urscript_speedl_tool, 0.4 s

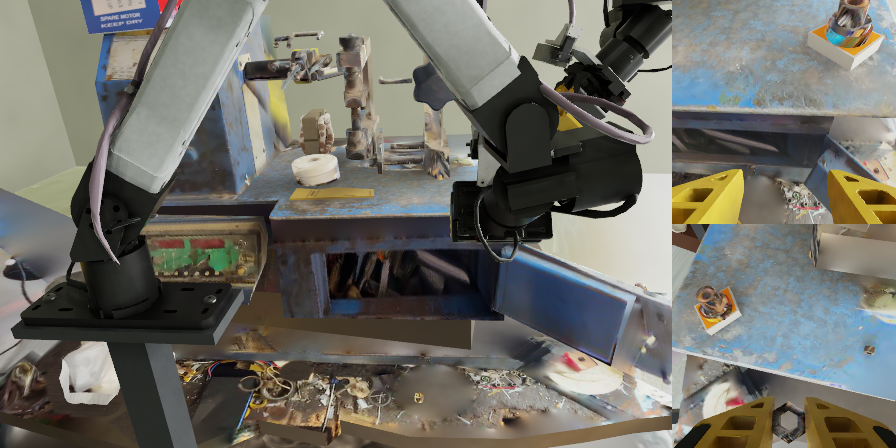R 309 205 781, -71 70 -6, -7 2 100, 14. L 164 276 604, 6 55 84, 100 3 -9, 42. Camera 545, -4 40 92, 100 9 0

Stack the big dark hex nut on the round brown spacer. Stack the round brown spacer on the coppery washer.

speedl(in_tool([0.000, 0.000, 0.000, 0.00, 0.00, 0.00]), a=5) # right
rq_move(231) # right
speedl(in_tool([-0.106, -0.055, 0.014, -0.11, -0.04, 0.08]), a=5) # left
rq_move(142) # left
